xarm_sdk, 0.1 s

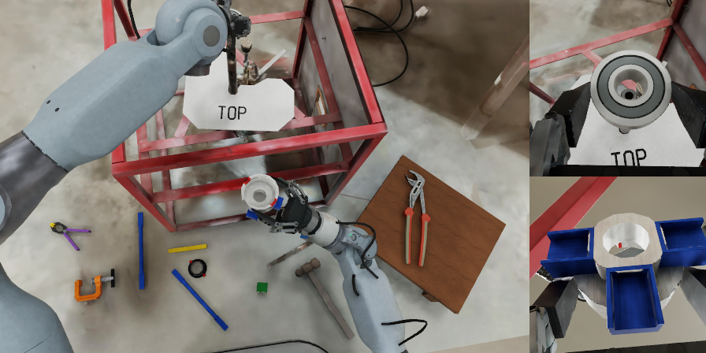R 380 -82 579, 39 73 57, -89 46 1, 76. L 736 -61 676, 67 -21 -71, -30 -95 0, 62. Camera 170 -26 1297, 32 -9 -94, -14 -99 5
right.set_servo_cartesian([379.7, -82.4, 579.0, 1.0, 55.4, 63.3])
right.set_gripper_position(637)
left.set_servo_cartesian([735.7, -60.6, 676.4, 179.8, -45.0, -17.2])
left.set_gripper_position(523)

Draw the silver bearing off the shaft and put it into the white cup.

right.set_servo_cartesian([379.7, -82.4, 578.8, 1.0, 55.4, 63.3])
right.set_gripper_position(287)
left.set_servo_cartesian([721.0, -62.1, 683.0, 179.9, -45.4, -18.3])
left.set_gripper_position(180)
